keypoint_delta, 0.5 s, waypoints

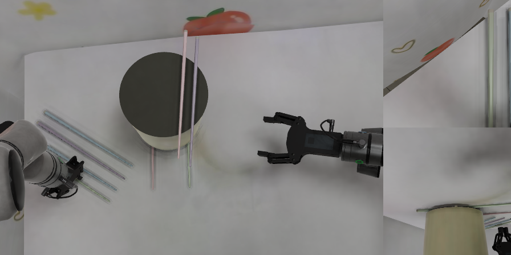R 150 778 164, -91 36 19, -20 3 -98, 62. L -254 877 89, 0 100 0, 53 0 85, 14. Camera 902, 0 97 23, 100 0 0

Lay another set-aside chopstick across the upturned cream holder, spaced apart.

R500500500500500500500500500 L500515500493500488508500511
